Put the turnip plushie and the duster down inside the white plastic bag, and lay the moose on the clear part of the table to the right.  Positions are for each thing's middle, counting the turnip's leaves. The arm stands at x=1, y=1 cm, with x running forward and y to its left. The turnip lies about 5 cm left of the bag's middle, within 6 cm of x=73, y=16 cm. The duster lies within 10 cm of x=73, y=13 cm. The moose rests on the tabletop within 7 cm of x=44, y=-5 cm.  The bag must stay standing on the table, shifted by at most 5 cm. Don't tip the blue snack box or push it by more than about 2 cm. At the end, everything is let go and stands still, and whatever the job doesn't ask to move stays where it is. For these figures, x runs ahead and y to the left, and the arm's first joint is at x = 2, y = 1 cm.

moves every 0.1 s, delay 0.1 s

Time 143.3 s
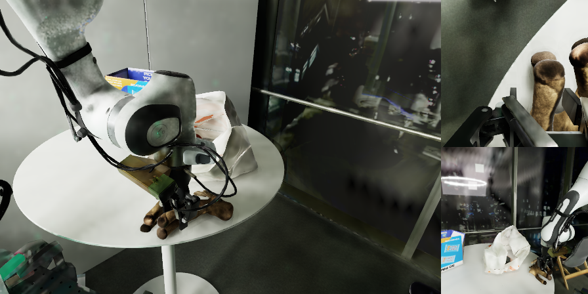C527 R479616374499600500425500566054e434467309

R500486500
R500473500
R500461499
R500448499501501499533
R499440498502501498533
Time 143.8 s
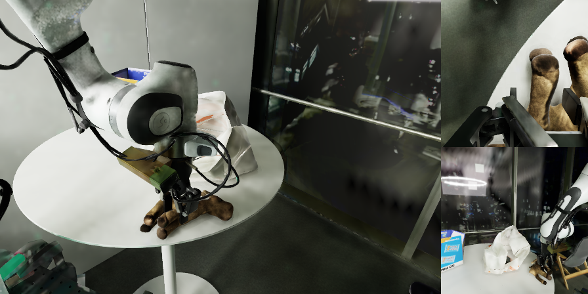C527 R479612374499600498425500566054e432466306

R499434497502500498530
R498432496502500498521
R498451496502500499512
R498471497
R498489497
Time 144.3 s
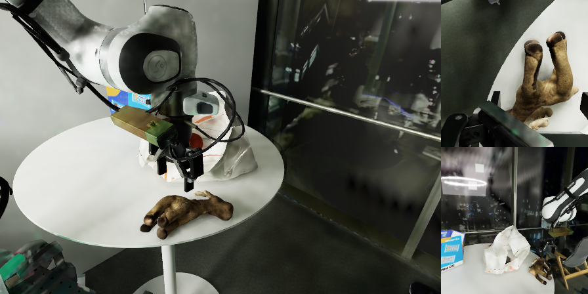C527 R479588375500600499425500566087e420466290

R498500497
R499503498
R499503498
R499502499
hold
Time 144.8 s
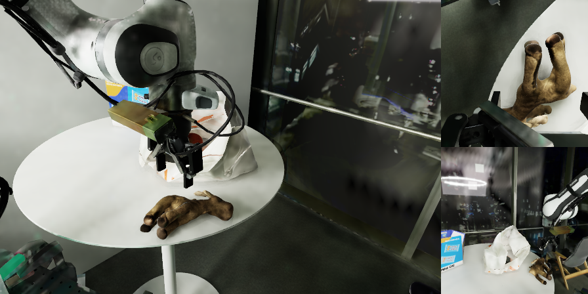C527 R479587374500600500425500566087e418467287

hold
hold
hold
hold
hold
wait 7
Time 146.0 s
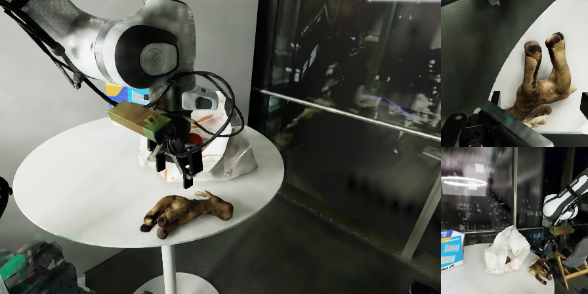C527 R479587374500600500425500566087e419467287

hold
hold
hold
hold
hold
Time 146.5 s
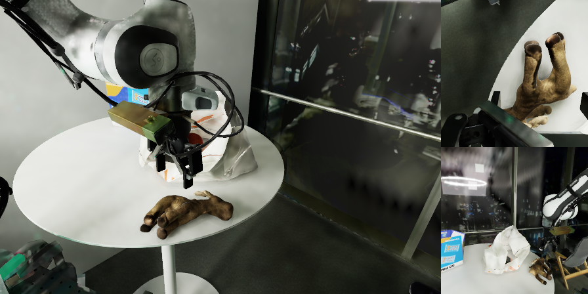C527 R479587374500600500425500566087e419467287

done
